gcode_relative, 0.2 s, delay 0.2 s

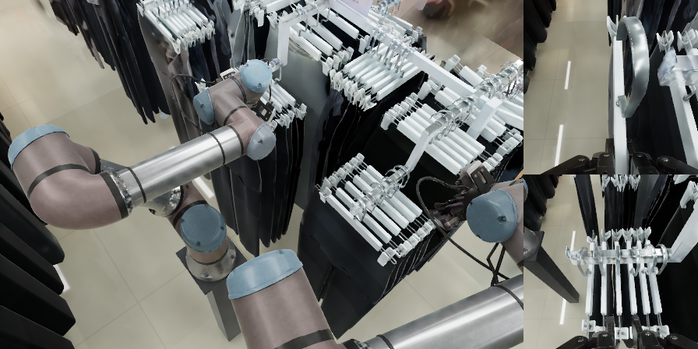R 417 -116 1322, 0 47 -88, 100 1 0, 21. L 273 499 1192, 1 44 -90, 100 -3 0, 13. Camera -163 -208 2127, 34 43 -84, 79 -62 0

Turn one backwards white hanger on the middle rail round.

T1 G91 G1 X0.0 Y0.0 Z0.0 A0.0 B0.0 C0.0 S20.3
T2 G91 G1 X1.7 Y-11.0 Z-2.1 A-0.2 B0.0 C0.4 S0.3
